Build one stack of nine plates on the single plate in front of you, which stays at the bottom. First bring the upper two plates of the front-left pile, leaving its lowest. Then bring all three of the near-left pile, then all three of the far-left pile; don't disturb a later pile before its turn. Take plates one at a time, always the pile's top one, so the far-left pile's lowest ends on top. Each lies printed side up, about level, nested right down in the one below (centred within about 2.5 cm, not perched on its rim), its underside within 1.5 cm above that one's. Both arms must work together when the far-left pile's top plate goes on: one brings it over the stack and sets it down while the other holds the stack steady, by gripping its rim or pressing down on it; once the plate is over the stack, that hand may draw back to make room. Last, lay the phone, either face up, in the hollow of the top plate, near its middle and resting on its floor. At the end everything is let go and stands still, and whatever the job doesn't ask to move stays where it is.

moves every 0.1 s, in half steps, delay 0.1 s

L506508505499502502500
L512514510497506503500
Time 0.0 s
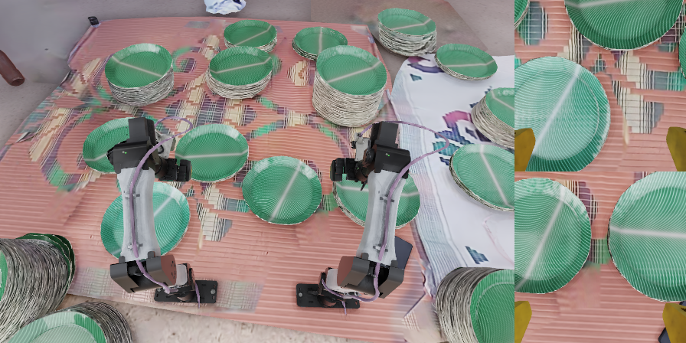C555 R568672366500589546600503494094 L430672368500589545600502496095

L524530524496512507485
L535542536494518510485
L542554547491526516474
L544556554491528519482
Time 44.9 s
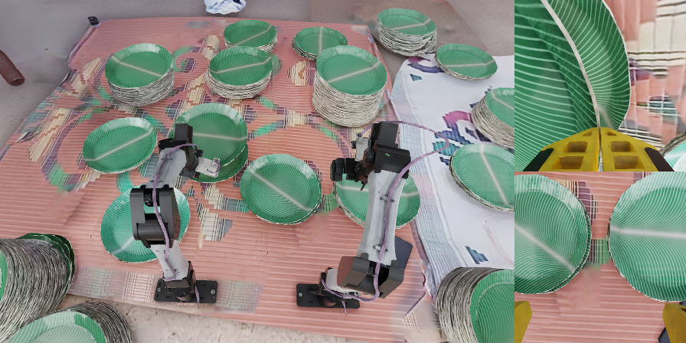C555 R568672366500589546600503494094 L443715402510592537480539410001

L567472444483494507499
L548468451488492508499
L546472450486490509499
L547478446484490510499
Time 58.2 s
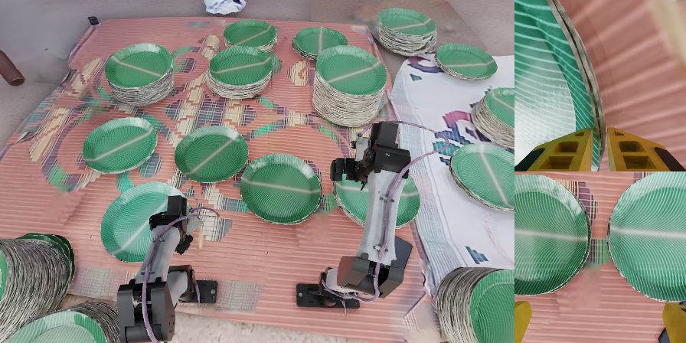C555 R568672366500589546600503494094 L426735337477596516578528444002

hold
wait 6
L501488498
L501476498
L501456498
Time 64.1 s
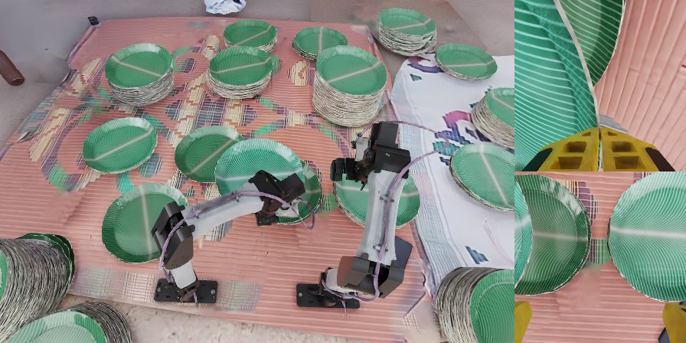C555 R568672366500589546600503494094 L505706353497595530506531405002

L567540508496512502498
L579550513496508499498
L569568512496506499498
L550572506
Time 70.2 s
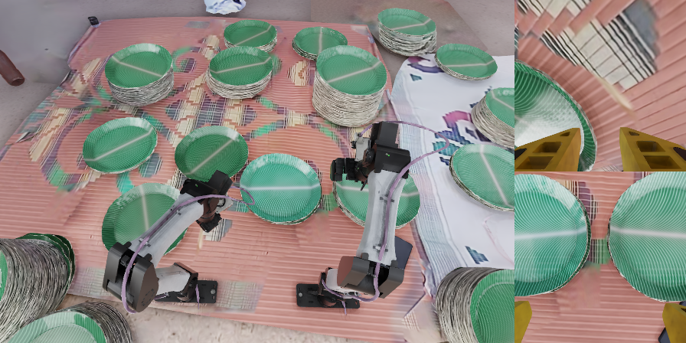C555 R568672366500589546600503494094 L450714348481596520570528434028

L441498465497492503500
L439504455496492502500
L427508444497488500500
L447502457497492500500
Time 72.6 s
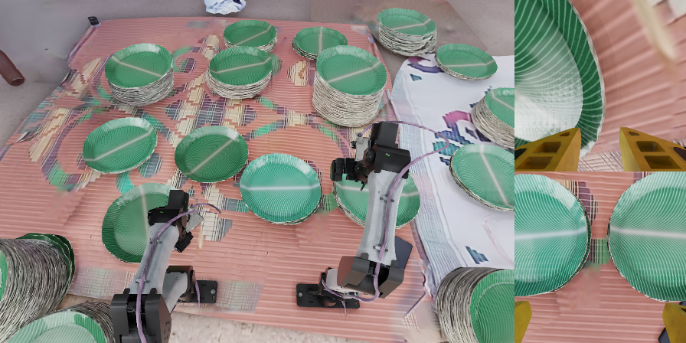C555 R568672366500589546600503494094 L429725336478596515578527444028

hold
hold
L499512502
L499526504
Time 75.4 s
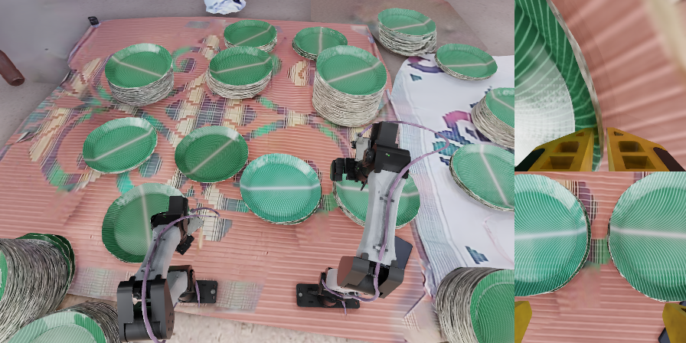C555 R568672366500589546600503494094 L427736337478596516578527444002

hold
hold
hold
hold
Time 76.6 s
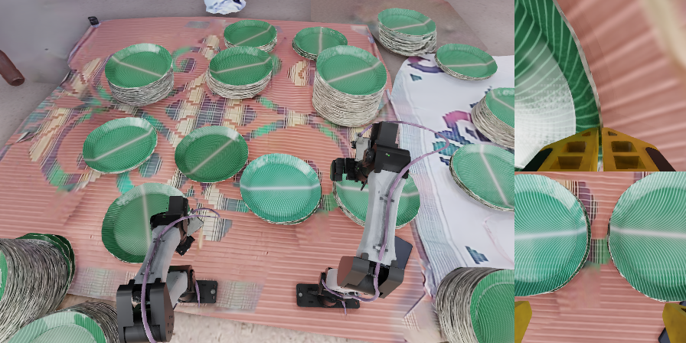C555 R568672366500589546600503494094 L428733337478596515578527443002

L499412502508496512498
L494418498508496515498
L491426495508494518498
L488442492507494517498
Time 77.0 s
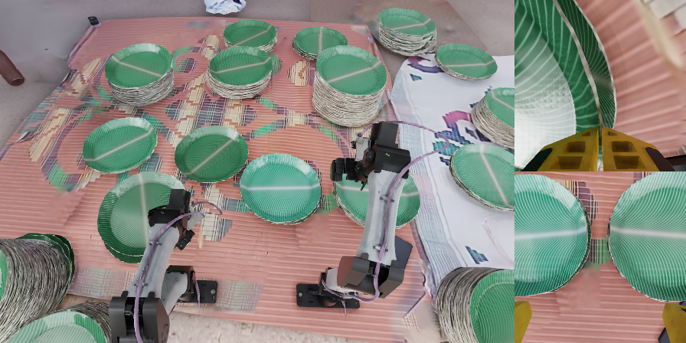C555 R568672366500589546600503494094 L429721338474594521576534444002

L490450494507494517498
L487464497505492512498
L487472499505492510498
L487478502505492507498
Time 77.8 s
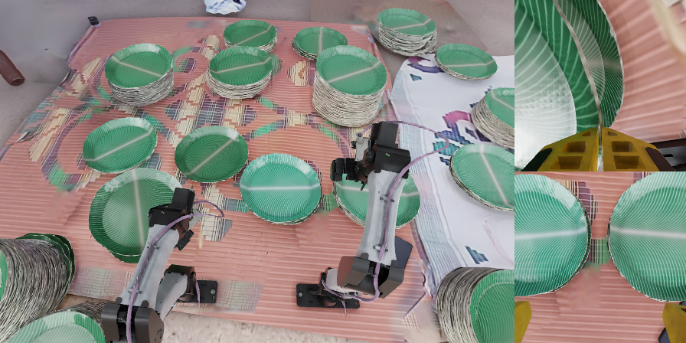C555 R568672366500589546600503494094 L428716337468592522575539446002

L496490505
L497496500
hold
hold
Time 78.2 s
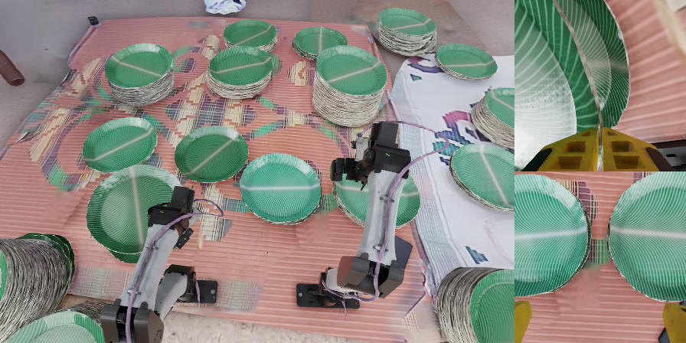C555 R568672366500589546600503494094 L427715337467591523574541447002

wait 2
L509496502498502499498
L516492503
L533486502495506496498
L547482501492510493498
L564476500489514491498
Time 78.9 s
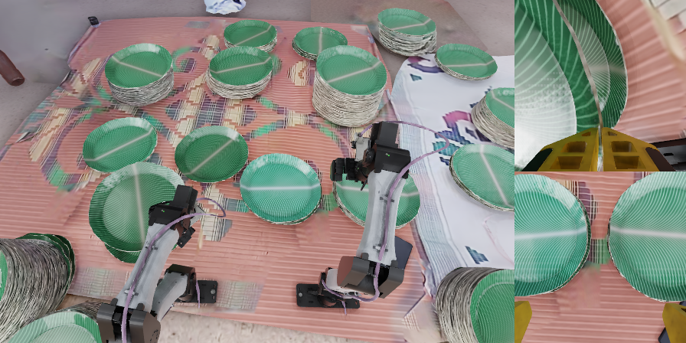C555 R568672366500589546600503494094 L431712338469592525572540444002

L575474496485516487498
L559482493486512488498
L562488490484514488498
L570490487484518488498
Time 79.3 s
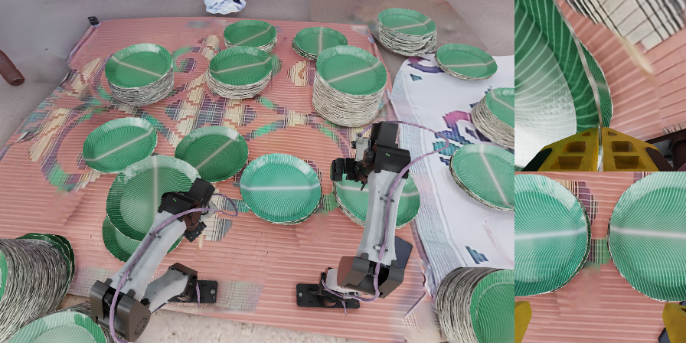C555 R568672366500589546600503494094 L441707340475594525568535436002

L581488489484522488498
L586492492487524491498
L586498492488526495498
L580502493491526498498
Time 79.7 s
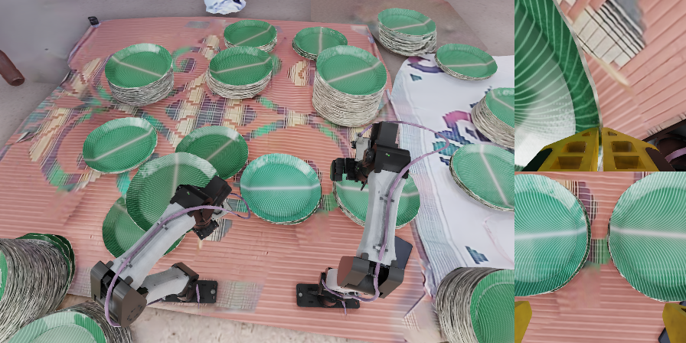C555 R568672366500589546600503494094 L455704341482595524558530424002

L584506498493528499498
L585506502496530499498
L577506506496528499498
L580506511497530497499
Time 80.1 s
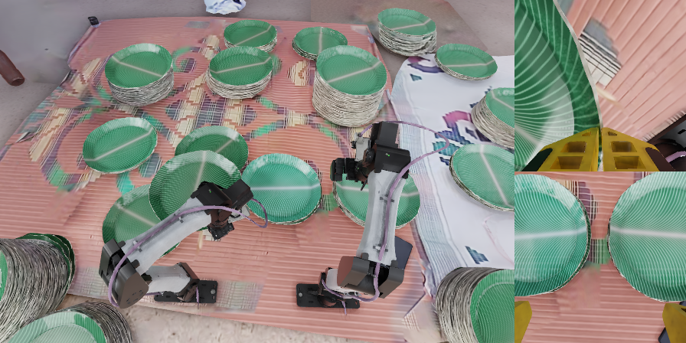C555 R568672366500589546600503494094 L467704341485596525544529415002

L585506515497534497498
L579508513497534497498
L583508517497536497498
L585508518497538497498
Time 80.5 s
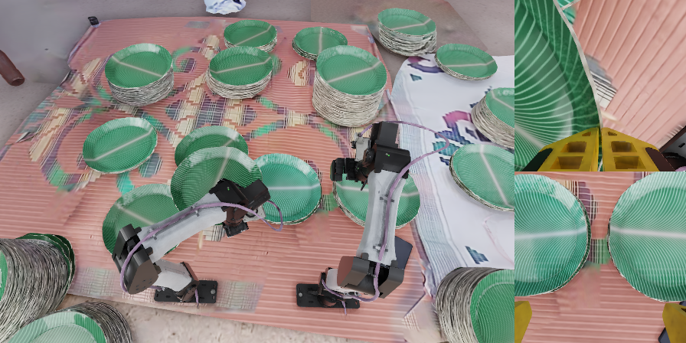C555 R568672366500589546600503494094 L477704343489596527533529410002

L588508518496538499498
L592510522496538499499
L594510523497536500498
L597510526497538500498
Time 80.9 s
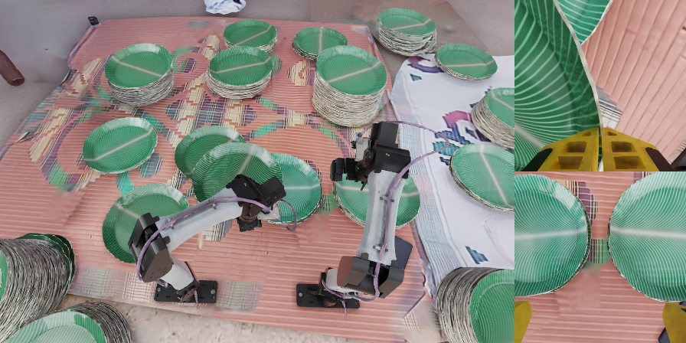C555 R568672366500589546600503494094 L491704348493596529517529406002

L570510513496528499498
L569514515496524499499
L573518513496522499498
L591520518496524502499
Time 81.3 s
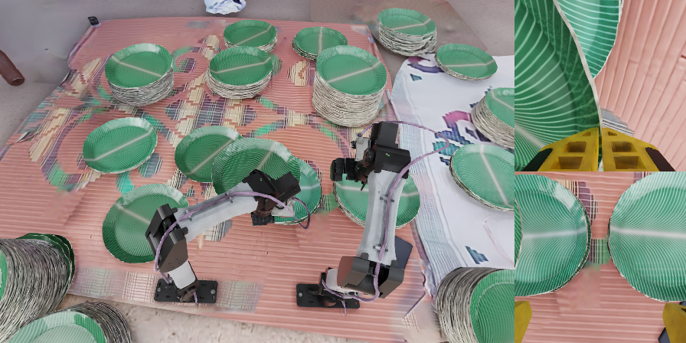C555 R568672366500589546600503494094 L502704352497595530507530405002

L592542516494520500499
L583558514496514499498
L567564508494510500498
L553570503496508499499
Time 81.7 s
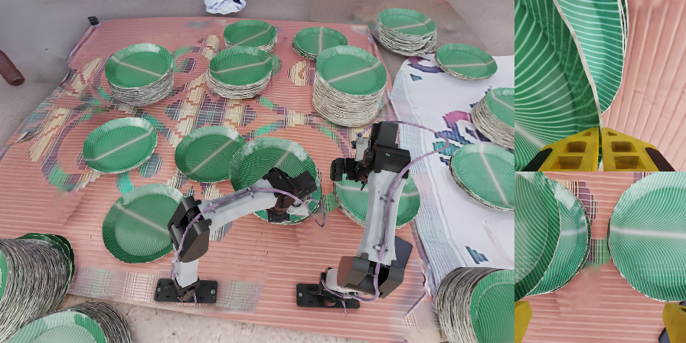C555 R568672366500589546600503494094 L513710356497595530500530404002

L546566502497506497499
L535564499498506496499
L522568496496504499499
L512568492496504502498
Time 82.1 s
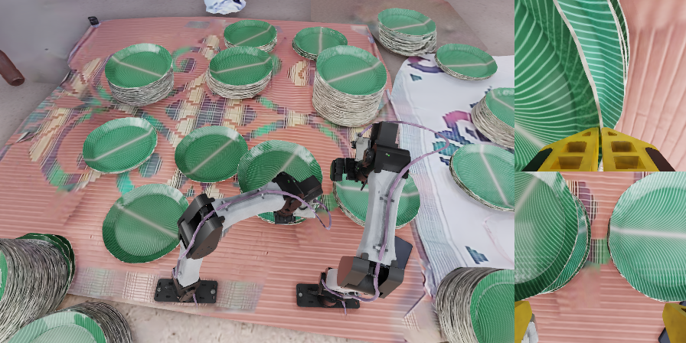C555 R568672366500589546600503494094 L518717357499595531500531405002

L511560491496504502499
L509550492496504502498
L509546492494504500499
L506546490496504502498
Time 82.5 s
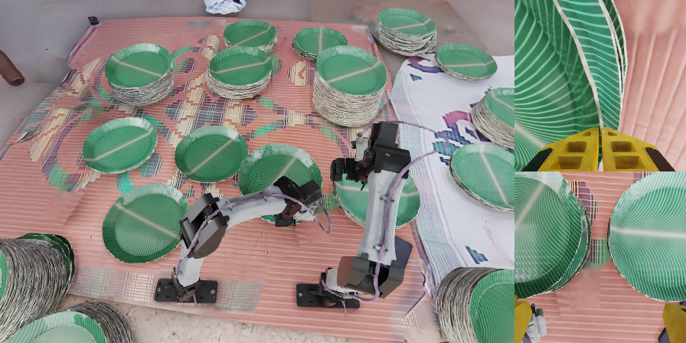C555 R568672366500589546600503494094 L519721357500595531500531405002

L504546490495504503498
L502548489493504505498
L504546490495504503498
L502542489495504503499
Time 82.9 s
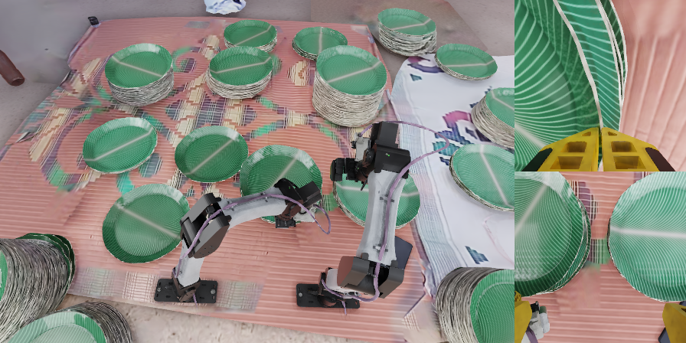C555 R568672366500589546600503494094 L519723357500595531500531405002

L501538487493504505499
L502532489495504503498
L502532489493504505499
L501530487493504505499
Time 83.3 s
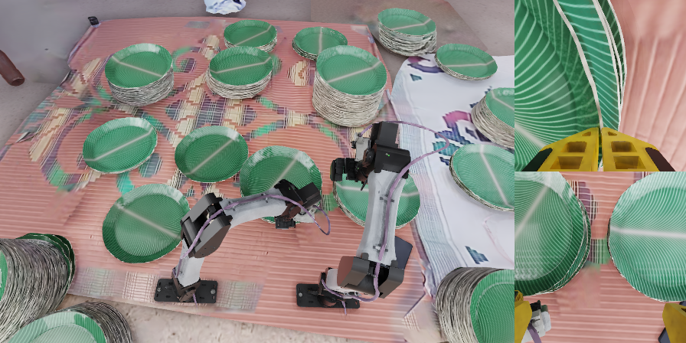C555 R568672366500589546600503494094 L519724358500595531500531405002

L501530487493504505499
L501526487495504503499
L501518490
L502508494
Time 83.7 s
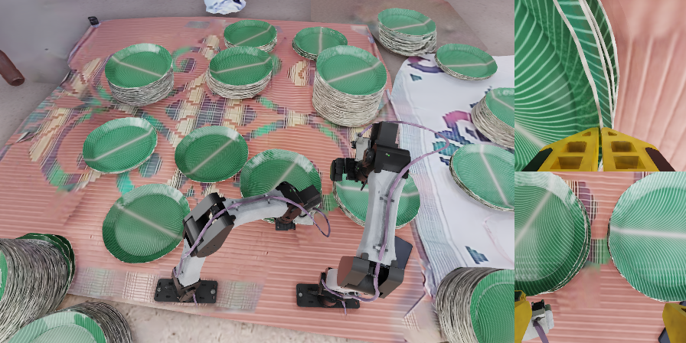C555 R568672366500589546600503494094 L519728356499596529499529404002

hold
hold
hold
hold
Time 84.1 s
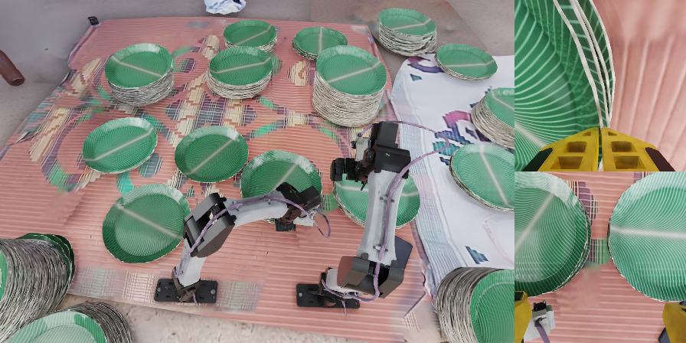C555 R568672366500589546600503494094 L519728356499596529498529404002

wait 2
L497500500499500502527
L499498502500500500527
L497498500500500500518
L498498499
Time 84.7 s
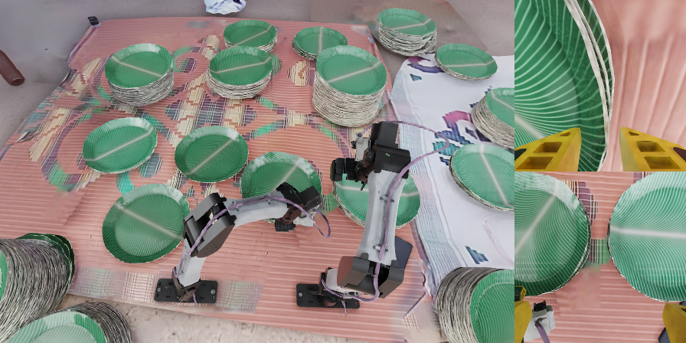C555 R568672366500589546600503494094 L519728356499596529498529404028

L498482496
L498468493
L499440489500490500500
L502410489500480497500
L477406493501468496500
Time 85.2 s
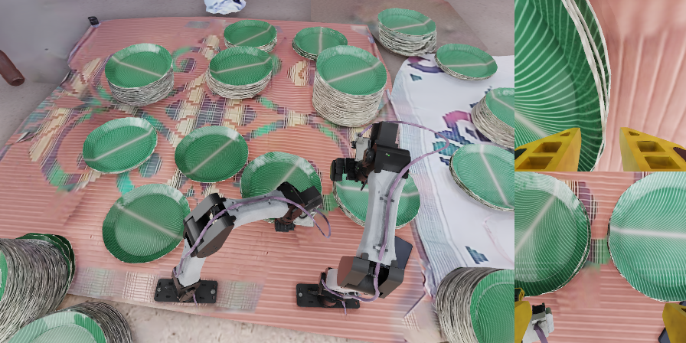C555 R568672366500589546600503494094 L520725355498596528498528404028

L440422493501460498500
L420444491499462504500
L406454495500458503500
L397464500502454501500
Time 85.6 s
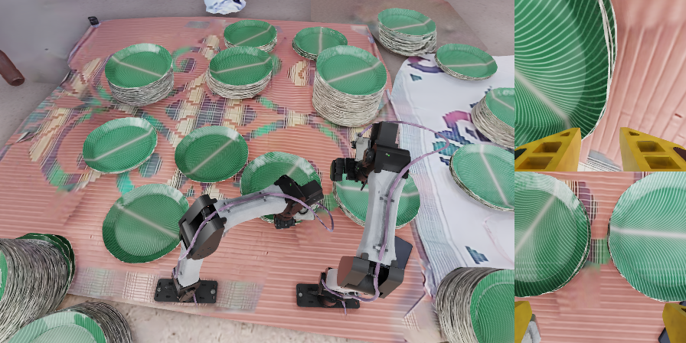C555 R568672366500589546600503494094 L516716353496596527512527404028

L406474501503458500500
L408474499504456498500
L409476501505454497500
L422478501504460498500
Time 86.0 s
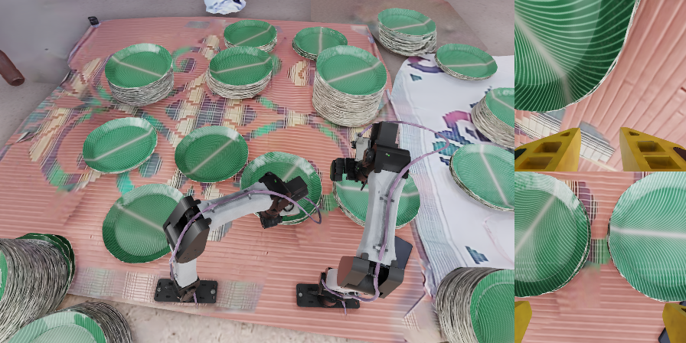C555 R568672366500589546600503494094 L501714353489596524532526409028

L418478500506456500500
L415480500506454500500
L425482498506460500500
L418480500506458500500
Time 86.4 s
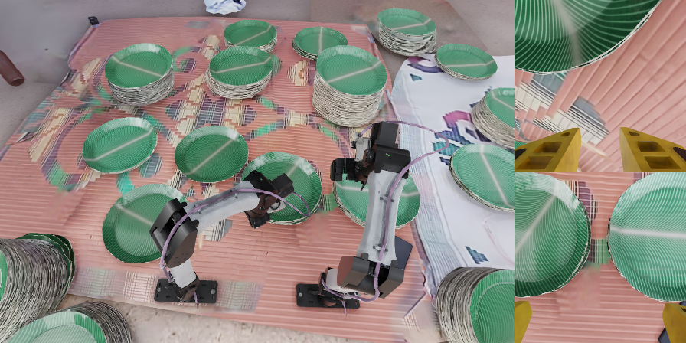C555 R568672366500589546600503494094 L489714353484596521549526417028

L413482499506456500500
L425484498504462501500
L419484496504460501500
L416484496506456500500
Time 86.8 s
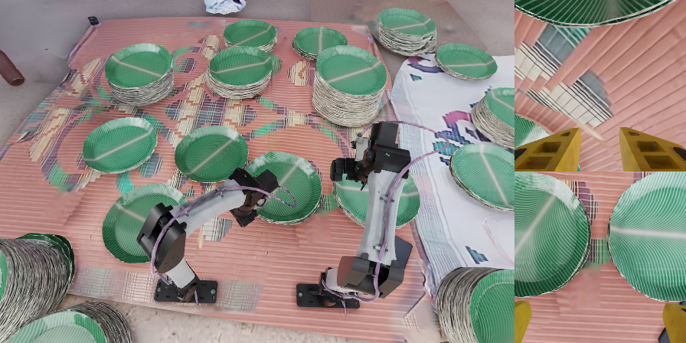C555 R568672366500589546600503494094 L479713353481596519562527427028

L425486495504462501500
L420484494504460501500
L416486493504460501500
L423488491503464503500
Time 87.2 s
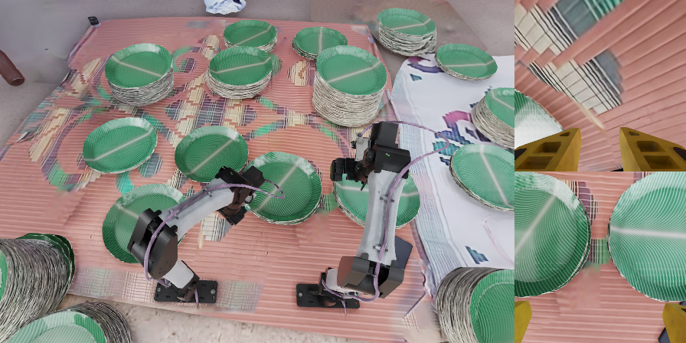C555 R568672366500589546600503494094 L468713353478596515575527440028

L416490490503462503500
L416492490504462501500
L418494490503464503500
L417500492504464501500
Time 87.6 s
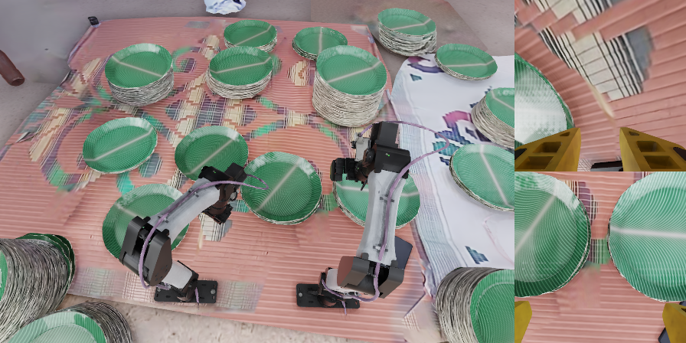C555 R568672366500589546600503494094 L455714352475596511586527456028

L419510493504466501500
L417516492503466503500
L432522496504474501500
L451526502507484501500
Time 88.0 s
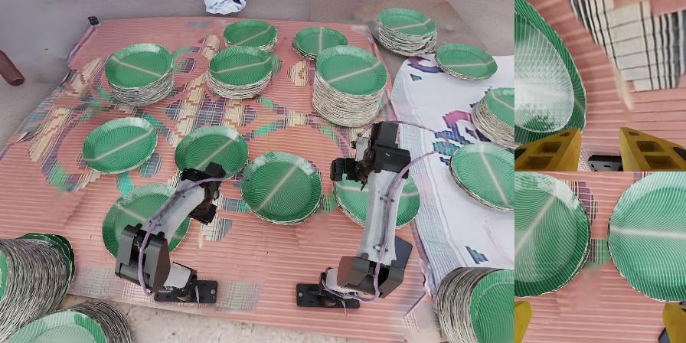C555 R568672366500589546600503494094 L443717351473596504592527472028

L462526504507488501500
L469520505508492499500
L477510509510494501500
L482510508510496501500
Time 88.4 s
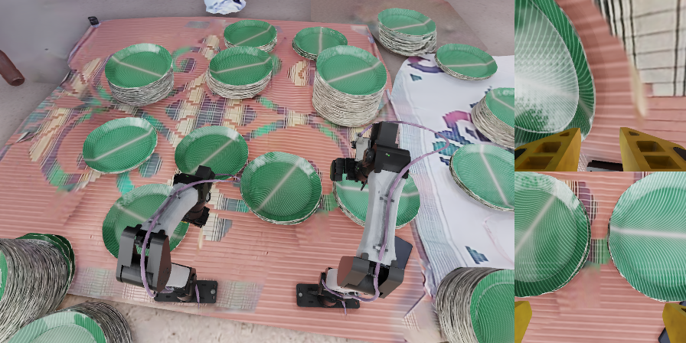C555 R568672366500589546600503494094 L438723350473596502594527477028

L486508507507498501500
L488508505507498501500
L488508505507498501500
L488510505506500502500
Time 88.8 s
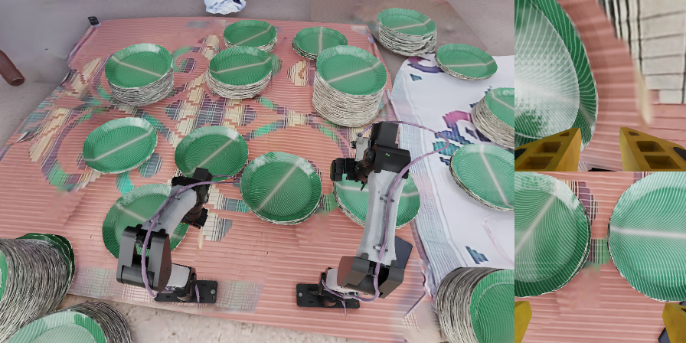C555 R568672366500589546600503494094 L437725350473596503594527477028

L488510505506498502500
L489504504506498502500
L489500504
L490496502
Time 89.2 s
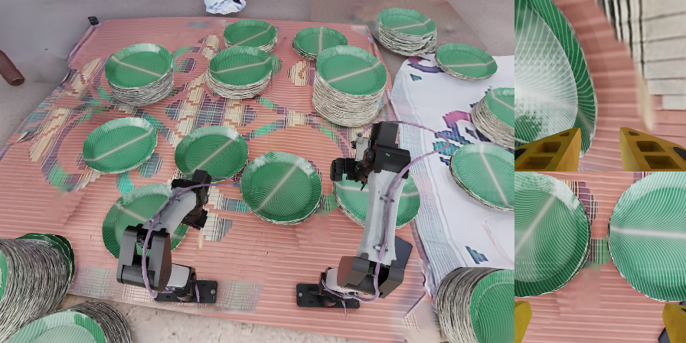C555 R568672366500589546600503494094 L437727351474596504594527477028

L490494502
L490494499
L490494499
L490494499
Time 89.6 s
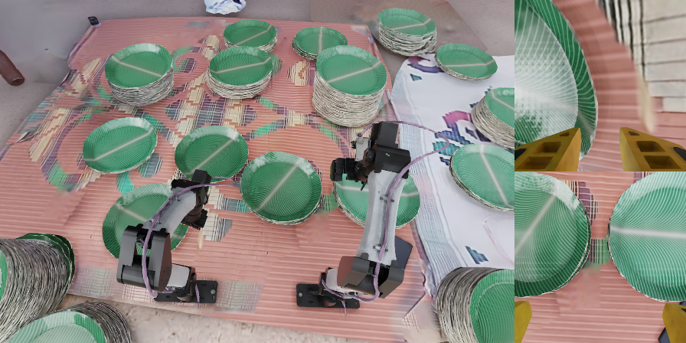C555 R568672366500589546600503494094 L437728351474596504594527478028

L494494500
L497494500
hold
hold
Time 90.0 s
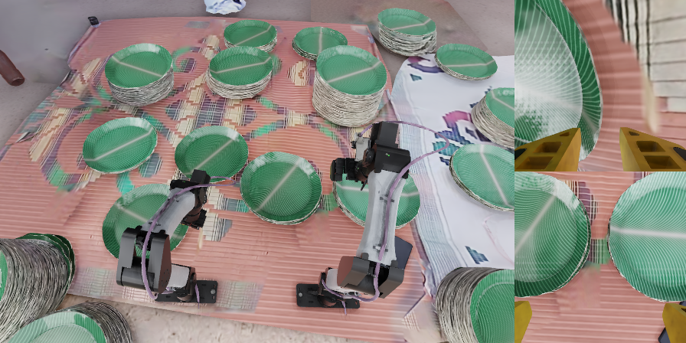C555 R568672366500589546600503494094 L436727351473596506594528479028

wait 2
L496514499
L493528499
L492538501
L492538506
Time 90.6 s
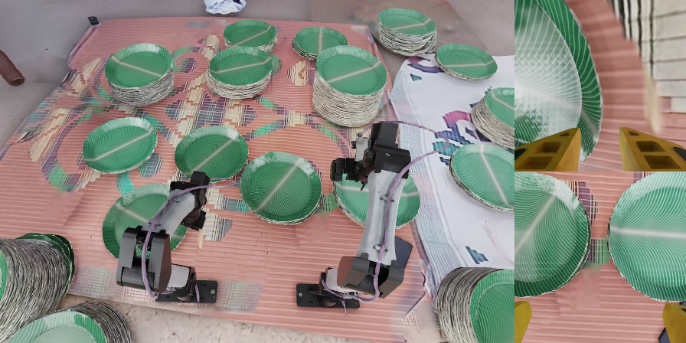C555 R568672366500589546600503494094 L435730350472596504594528479028

L494532513
L494530513
L496522510
L498522509
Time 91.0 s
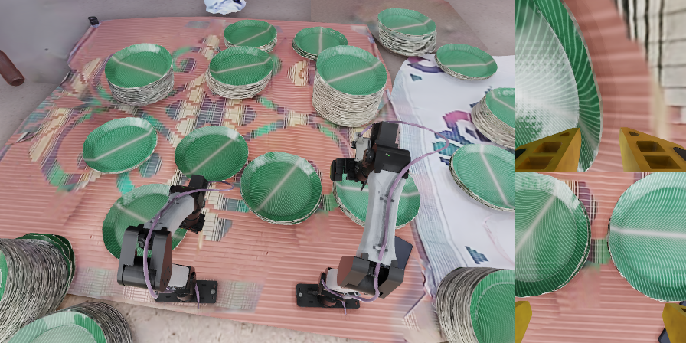C555 R568672366500589546600503494094 L434733350472596506594528479028

L496522507
L496522507
L496520505
L498518506
